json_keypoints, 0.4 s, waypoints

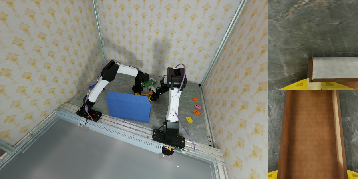R 344 -109 14, -9 70 -71, 99 12 -1, 53. L 330 7 16, -1 1 -100, 14 -99 -1, 8. Camera -395 -209 710, 73 25 -64, 32 -95 0
{"right": {"points": [355.1, -193.3, 98.6, 308.0, -113.5, 14.2, 379.9, -104.5, 13.7]}, "left": {"points": [331.5, 5.0, 136.1, 332.4, -7.4, 15.9, 328.6, 20.4, 16.3]}}

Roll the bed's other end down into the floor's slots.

{"right": {"points": [354.3, -193.4, 98.6, 295.4, -115.0, 14.3, 391.0, -103.1, 13.6]}, "left": {"points": [331.8, 5.0, 137.1, 333.6, -16.2, 16.9, 327.7, 27.7, 17.3]}}
